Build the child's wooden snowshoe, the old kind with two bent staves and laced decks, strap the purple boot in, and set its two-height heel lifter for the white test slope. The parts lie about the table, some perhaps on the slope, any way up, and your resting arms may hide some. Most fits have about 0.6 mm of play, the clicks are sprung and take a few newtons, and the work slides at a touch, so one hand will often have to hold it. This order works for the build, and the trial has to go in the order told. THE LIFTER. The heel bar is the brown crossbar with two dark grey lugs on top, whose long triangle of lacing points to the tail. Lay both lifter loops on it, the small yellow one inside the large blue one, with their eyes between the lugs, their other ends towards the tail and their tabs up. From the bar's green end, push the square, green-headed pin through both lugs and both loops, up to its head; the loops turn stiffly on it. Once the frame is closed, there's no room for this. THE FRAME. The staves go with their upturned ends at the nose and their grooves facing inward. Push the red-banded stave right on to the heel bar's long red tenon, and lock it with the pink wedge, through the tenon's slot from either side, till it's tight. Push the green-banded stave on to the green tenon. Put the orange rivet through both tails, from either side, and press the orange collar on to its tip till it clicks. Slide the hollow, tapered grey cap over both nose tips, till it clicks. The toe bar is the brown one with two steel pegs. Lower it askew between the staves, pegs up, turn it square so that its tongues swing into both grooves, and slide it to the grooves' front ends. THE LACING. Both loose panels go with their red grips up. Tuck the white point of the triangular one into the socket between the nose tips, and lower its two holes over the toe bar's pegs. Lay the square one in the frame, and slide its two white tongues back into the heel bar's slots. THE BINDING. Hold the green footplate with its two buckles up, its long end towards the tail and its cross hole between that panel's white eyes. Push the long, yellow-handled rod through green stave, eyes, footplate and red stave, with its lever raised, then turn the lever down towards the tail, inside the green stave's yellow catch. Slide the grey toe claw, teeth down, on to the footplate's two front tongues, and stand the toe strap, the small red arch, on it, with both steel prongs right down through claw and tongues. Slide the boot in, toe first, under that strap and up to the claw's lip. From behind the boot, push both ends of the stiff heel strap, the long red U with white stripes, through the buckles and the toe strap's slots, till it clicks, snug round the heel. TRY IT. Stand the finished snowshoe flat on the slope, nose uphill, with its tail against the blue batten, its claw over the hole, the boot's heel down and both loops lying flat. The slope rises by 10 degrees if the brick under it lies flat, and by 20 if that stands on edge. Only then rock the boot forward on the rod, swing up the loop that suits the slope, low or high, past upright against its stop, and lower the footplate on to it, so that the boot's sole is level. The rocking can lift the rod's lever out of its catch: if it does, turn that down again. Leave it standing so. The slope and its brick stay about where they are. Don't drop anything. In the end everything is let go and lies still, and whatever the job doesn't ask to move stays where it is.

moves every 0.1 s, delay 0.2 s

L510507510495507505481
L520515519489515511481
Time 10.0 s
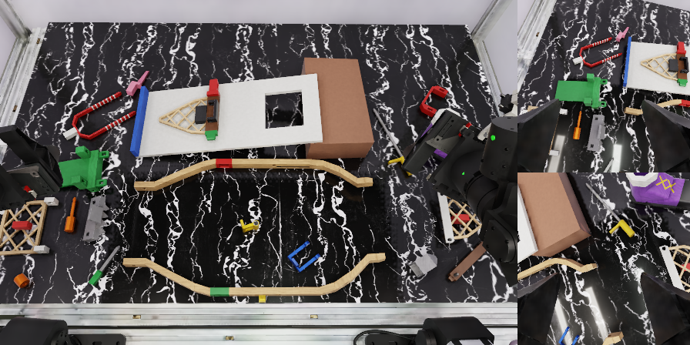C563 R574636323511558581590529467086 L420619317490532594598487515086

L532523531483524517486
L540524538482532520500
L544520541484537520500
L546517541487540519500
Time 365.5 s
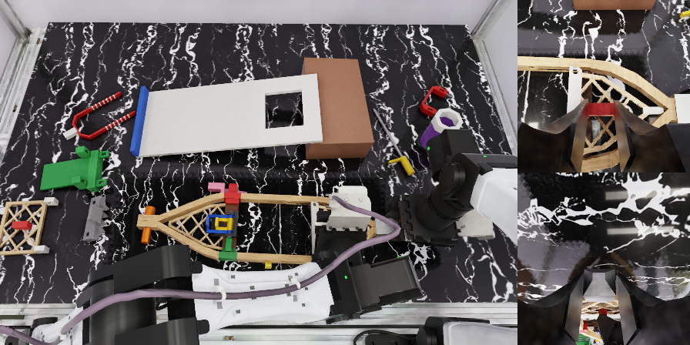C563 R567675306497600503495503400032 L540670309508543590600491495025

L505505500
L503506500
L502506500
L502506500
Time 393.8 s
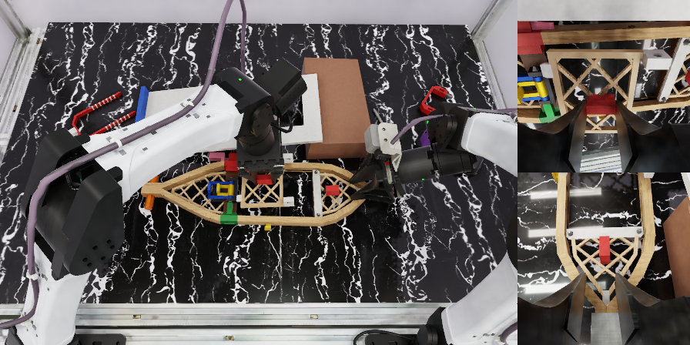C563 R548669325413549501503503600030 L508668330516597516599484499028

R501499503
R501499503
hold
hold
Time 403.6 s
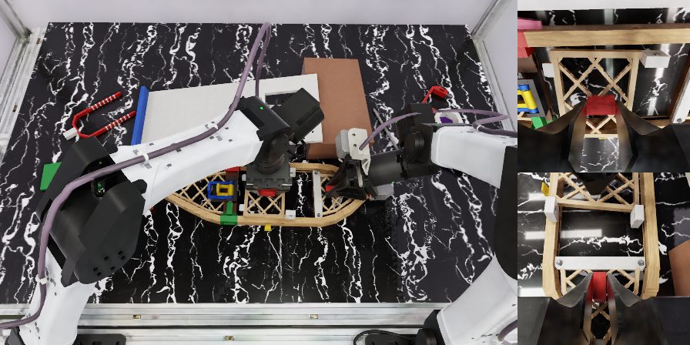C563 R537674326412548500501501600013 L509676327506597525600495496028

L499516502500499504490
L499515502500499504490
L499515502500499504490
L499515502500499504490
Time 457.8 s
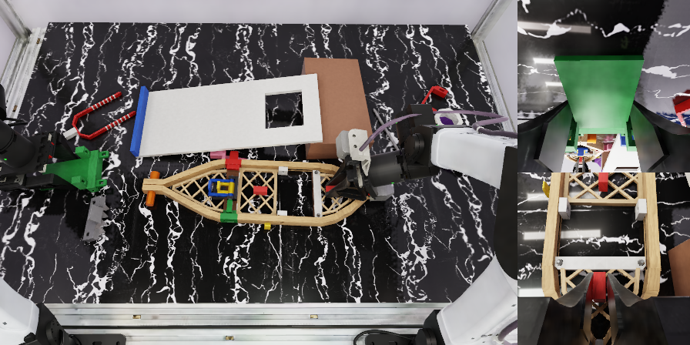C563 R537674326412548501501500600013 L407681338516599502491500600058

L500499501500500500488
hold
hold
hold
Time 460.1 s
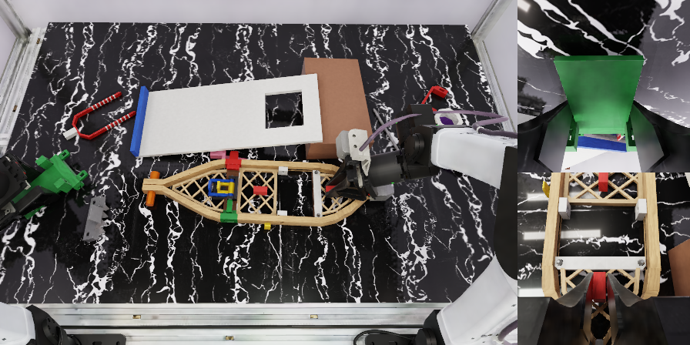C563 R537674326412548501501500600013 L397680329510599512431498572058

L499504495
L498502497
L498500499
hold
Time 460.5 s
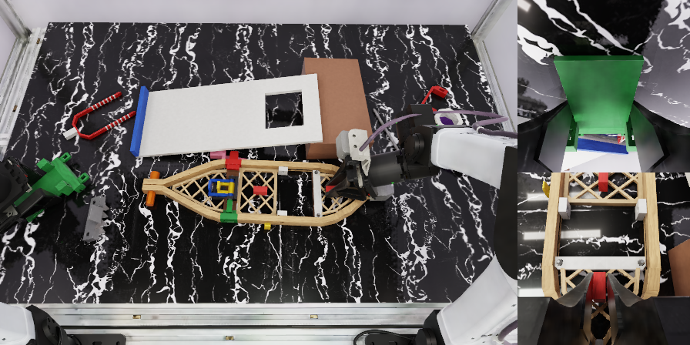C563 R537674326412548501501500600013 L397681328511599512430499571058

hold
hold
R501501499500500500514 L500499500500500500518
R501501499500500500514 L500499500500500500518
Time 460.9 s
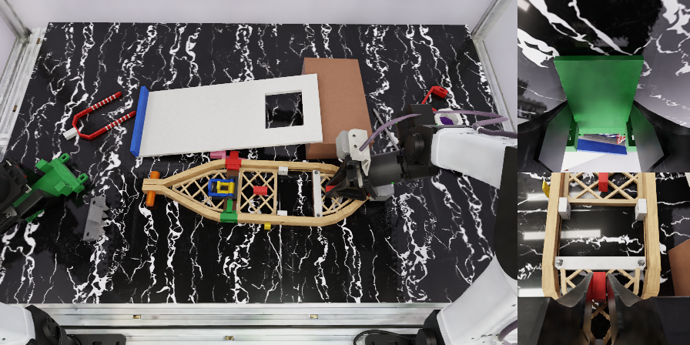C563 R537674326412548501501500600013 L397681327511599512430499571058

R501501499500500500513 L500499500500500500515
R501501503
R510496503 L499489499
R519490503 L498479497
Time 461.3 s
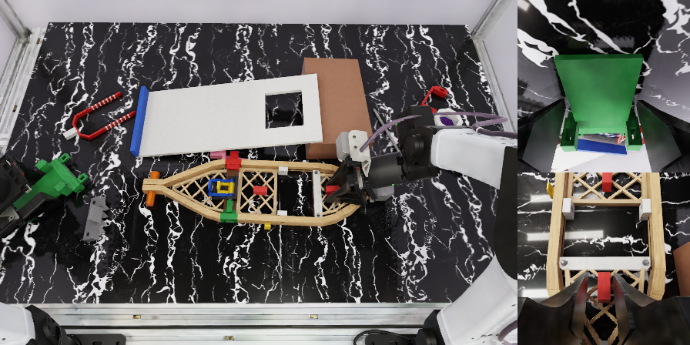C563 R537674325412548500501502600025 L397681328511599512430499571075

R533483503501501499500 L497465494501503499500
R543475504 L497452492502506499500
R542461518497504491500 L503451482506520498500
R536449529492507484500 L512458470508533495500
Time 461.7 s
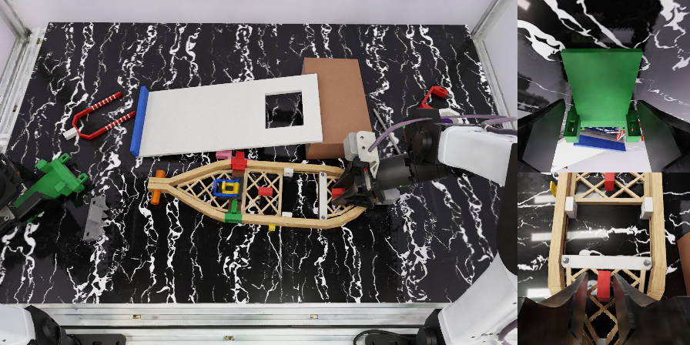C563 R542674323412548499502506600026 L395677327510599512429499570075

R529447541488512477500 L520467463511543493500
R526451545483518474500 L522472463513549493500
R524468543479525473500 L523477470517552494500
R523480542479531473500 L522480475520553495500
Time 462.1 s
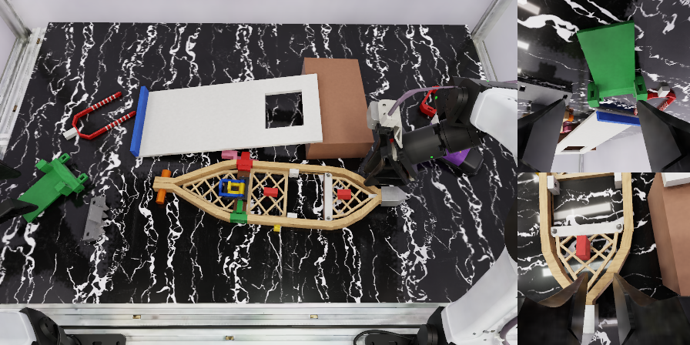C563 R557662334426567501515516597026 L395665318516597517451493587075

R524486542483536473500 L519483482524553496500
R525485544489540473500 L516485486526552497500
R524486549496543475500 L513487491528551498500
R524489552502544476500 L511489495529550498500
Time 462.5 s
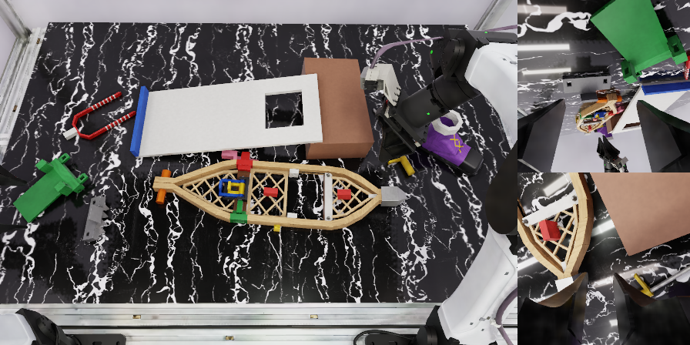C563 R565663344451587499549529582026 L399661312529593523493478597075

R522503554507544479500 L509491499531549499500
R521514558511543480500 L507492502533548499500
R516516556515537484500 L505492503536546501500
R511514553517530488500 L504491505538544502500
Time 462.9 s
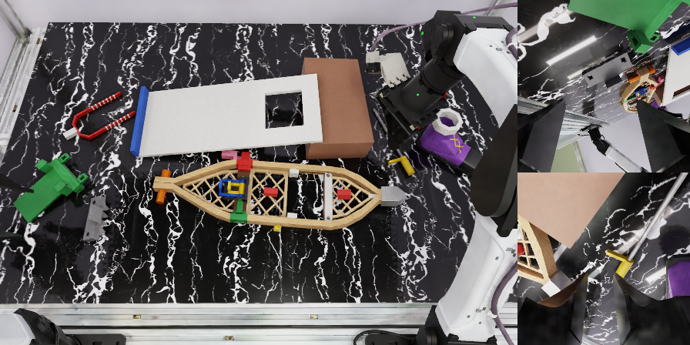C563 R574668351478598504583517553026 L401660309541587529534456583075

R504500545517519494500 L504491506540542505500
R499491536516511498500 L504492507541540506500
R495487530514505501500 L503493509543538508500
R493485527513501503500 L503494509544536508500
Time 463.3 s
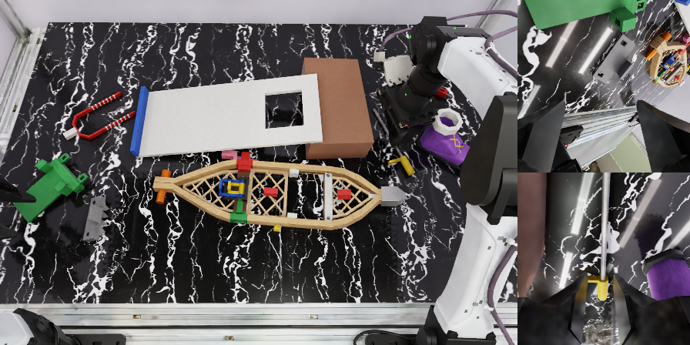C563 R578675358494599510595502531026 L401659309550578537563438547075

R491485525512499503500 L504496510545534509500
R491485524512498504500 L505497511546533510500
R491486522511498503500 L503499515547531512500
R493486519510499503500 L501500520549529513500
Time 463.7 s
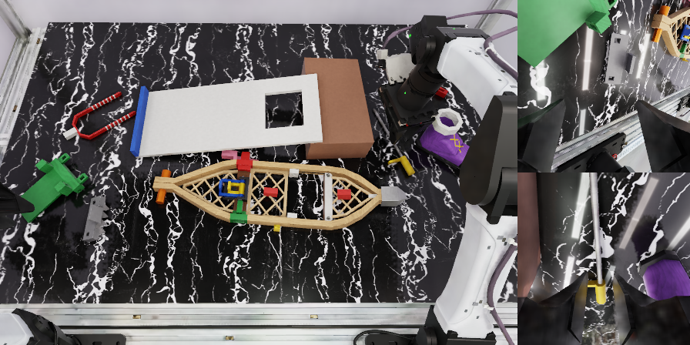C563 R578675360495599513596501529026 L401660309556569546577436502075

R494486515508499503500 L497504527550527515500
R496487511506499502500 L495508532551526516500
R498488507504500502500 L492514539550523516500
R499490504 L490517544550521517500
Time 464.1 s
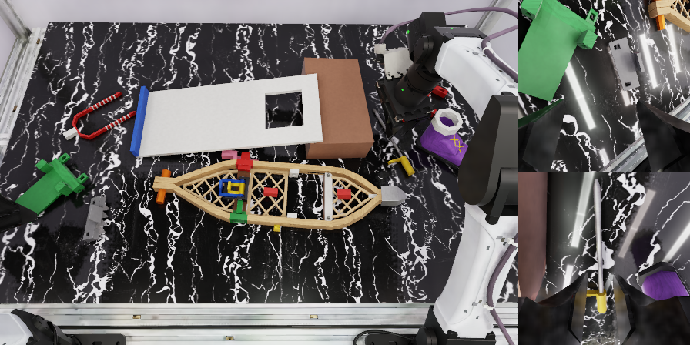C563 R577675363494598518595501530026 L400662312561558554579452463075

R500492501 L490514542545516515500
R501494499 L491509538540513514500
R501495499 L494501528530509509500
R501498498 L498495520521506505500
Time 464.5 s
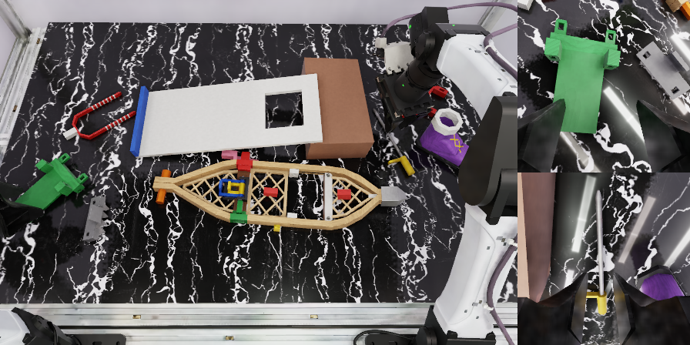C563 R576673365492597521595501531026 L396670322564545562574486434075

R502500498 L502493514514504500500
R501502497 L504492511510502498500
R501502497 L505492509508502497500
R501502497 L505493508507501497500
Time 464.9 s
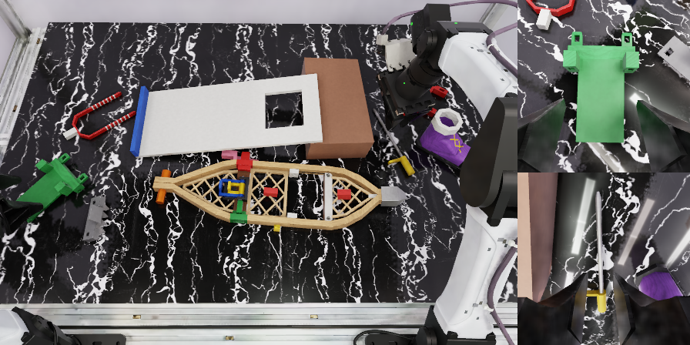C563 R576672365492597522595501530026 L395671325564542565572499430075

R501502498 L506494507505501496500
R501502498 L505495505504501497500
R501501499 L504497503502501498500
L502498501
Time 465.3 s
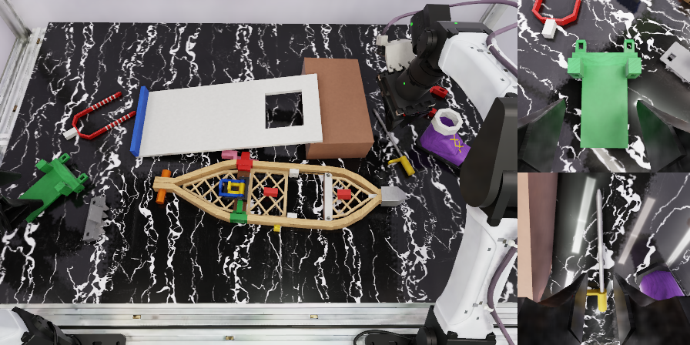C563 R576672365492597522595501530026 L395669326565537566571502430075

hold
hold
hold
R500509503 L501508499499500499500
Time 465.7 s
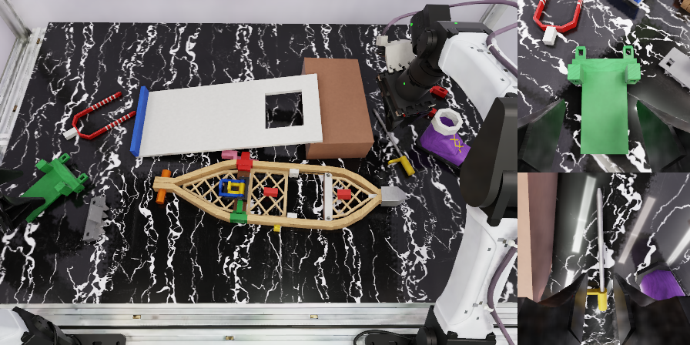C563 R576672364492597521595501530026 L396669327565536567571502429075

R499515505 L501514498498500498500
R498518507 L502517498498501497500
R499522507 L501518498
R499526507 L500515499
R498529505 L499512500
R498531504 L499510500
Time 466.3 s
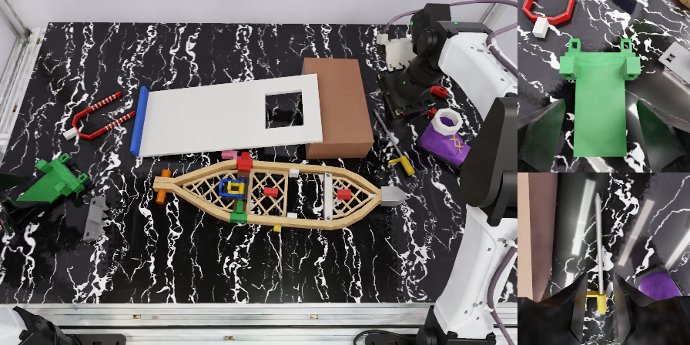C563 R576672366492597524595500530026 L397674326567535565570497429075

R498528502 L499509499
R498528501497499500500 L500510499
R498529500497499500500 L501511498
R498529500497499500500 L501511498
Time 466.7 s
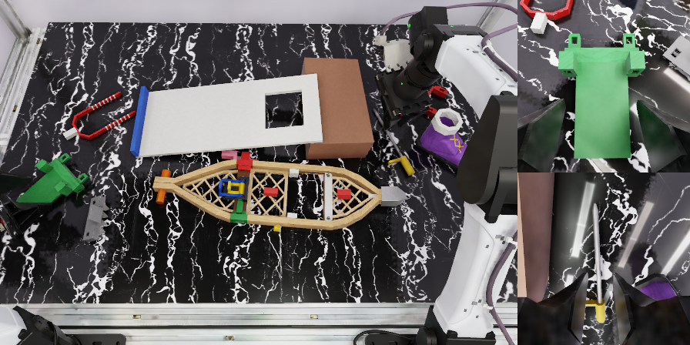C563 R576674367492597524595500530026 L396676327567535565570499428075

R498527498496499500500 L501508498
R498526496496499500500 L500505498
R498525495495499500500 L501504498
R498524495496499500500 L501503498
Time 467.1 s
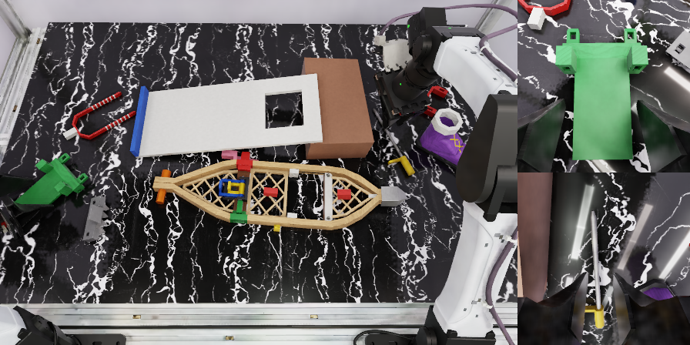C563 R576675369492596525595500530026 L396678327567535565570499428075

R498524495495499500500 L501504498
R498522494495499500500 L501503498
R498515495496499500500 L500502498
R498506497
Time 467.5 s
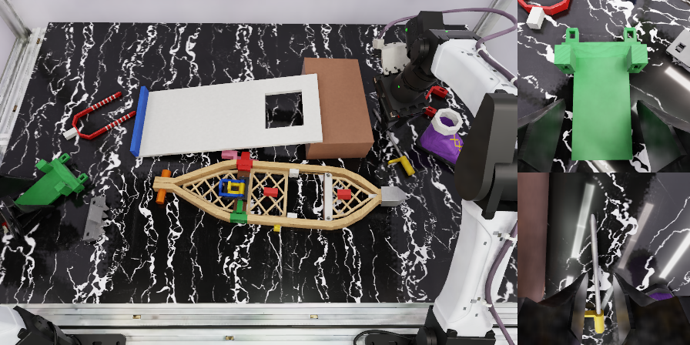C563 R576680368492597523595501530026 L397679327567535565570499428075

R500500500500500500500 L500500500
hold
R500499500
R500498500
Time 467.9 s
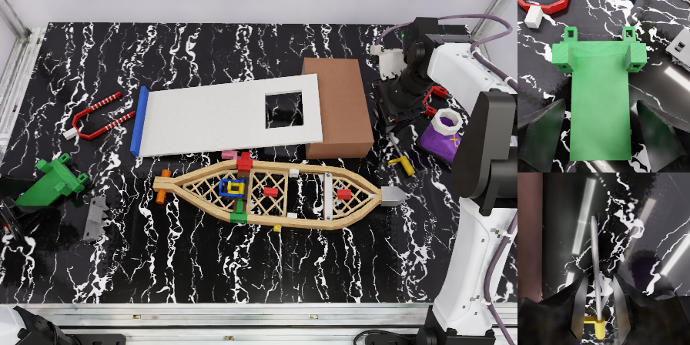C563 R576681368492597521595501530026 L397679326567535565570499428075

R500497499
R500497499
R500497499
R500496499
R499496499
R497496499500499501500
R497496498
R497496499
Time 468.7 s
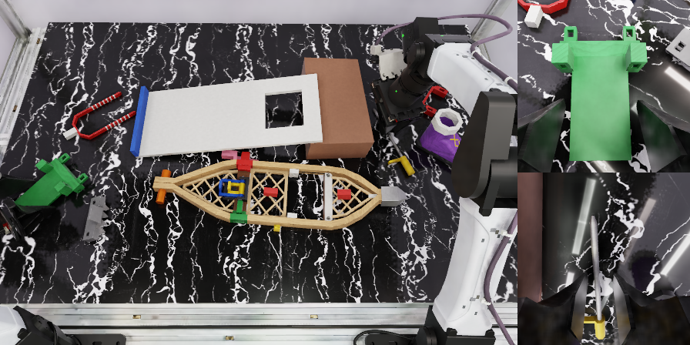C563 R576681368492597521595501530026 L397679326567535565570499429075

R497496499
R497496499
R497496498
R497496498
R497496499
R497496499
R497496499
R497497498
R497497499
R498497499
R498497499
R500497499
R502497500
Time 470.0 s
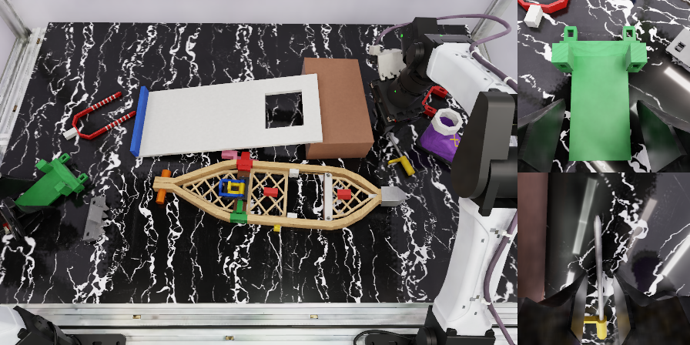C563 R575681367491597521595502531026 L397679326567535565570499429075

R503497500
R503497500
R503497500
R503497501
R503497501
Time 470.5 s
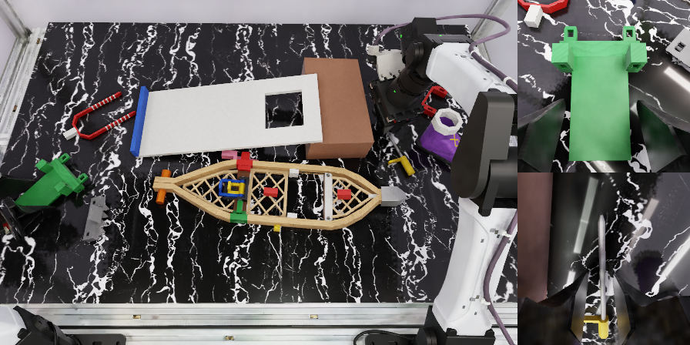C563 R575681367490597520595503531026 L397679326567535565570499429075

R503497502
R502497502
R503498502
R502499502
